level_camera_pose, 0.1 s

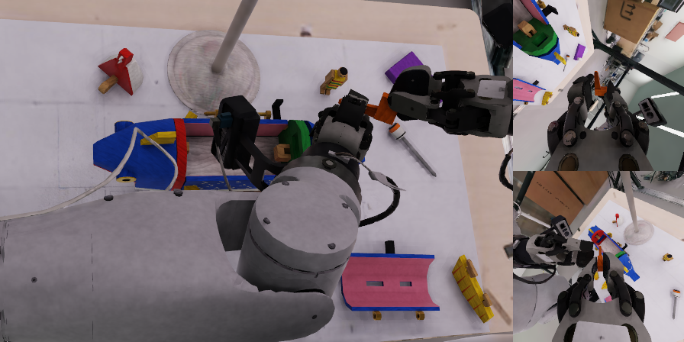R 305 537 257, -85 48 19, 45 49 74, 10. L 259 550 241, 46 51 73, -2 -81 58, 22. Camera 852, 26 92 28, 96 -27 0
R576634314415548519545549574010 L565638310546551573498419558022

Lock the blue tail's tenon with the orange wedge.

R574634314419558514544543579000 L563636307546551573498419558022
